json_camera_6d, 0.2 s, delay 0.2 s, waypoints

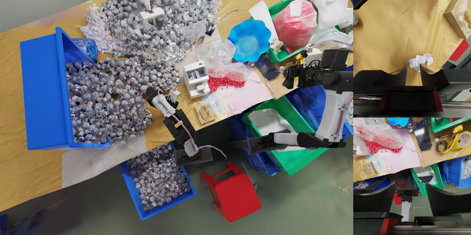R 553 -170 831, -7 -31 95, 99 -16 2, 87. L -33 -29 1110, 46 9 88, 75 49 -44, 37. Camera 1117, 0 -16 -99
{"right": {"position": [0.553, -0.170, 0.831], "rotation": [-0.144, -0.936, -0.321, 0.987, -0.160, 0.025], "gripper": 0.087}, "left": {"position": [-0.033, -0.029, 1.110], "rotation": [0.478, -0.864, -0.157, 0.750, 0.494, -0.440], "gripper": 0.037}}

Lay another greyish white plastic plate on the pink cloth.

{"right": {"position": [0.553, -0.170, 0.830], "rotation": [-0.144, -0.936, -0.321, 0.987, -0.160, 0.025], "gripper": 0.087}, "left": {"position": [-0.032, -0.030, 1.114], "rotation": [0.478, -0.865, -0.156, 0.750, 0.494, -0.440], "gripper": 0.037}}
